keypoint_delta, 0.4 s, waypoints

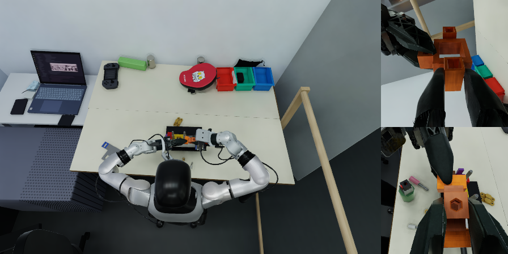R 35 872 406, -78 58 23, 11 -24 97, 20. L -7 893 407, 97 10 20, -15 96 25, 17. Camera 1126, 2 88 48, 100 -2 0

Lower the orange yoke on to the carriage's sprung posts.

R500499500502495519498505481 L500500500498512503502488497
